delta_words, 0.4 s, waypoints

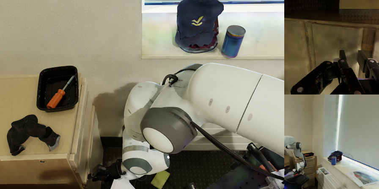R -204 1007 427, -85 52 1, -52 -85 1, 27. Camera 741, 0 75 66, 100 0 0

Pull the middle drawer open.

R right 127 down 17 away 1 ccw 5 tipright 2 close 1
